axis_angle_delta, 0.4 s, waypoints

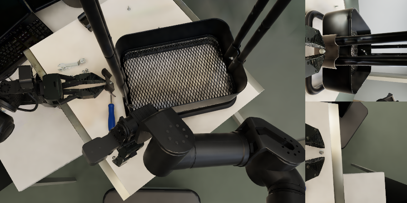R 282 117 36, -25 36 -90, 82 57 0, 20. L 490 154 99, 23 -95 -21, -97 -23 -1, 12. Camera 226 -4 806, 29 1 -96, 2 -100 0

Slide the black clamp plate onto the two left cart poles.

right rotation: -0.33 -0.14 -0.93 0.1; gripper: 1.9
left position: 0.2 -0.8 0.2; gripper: 0.0
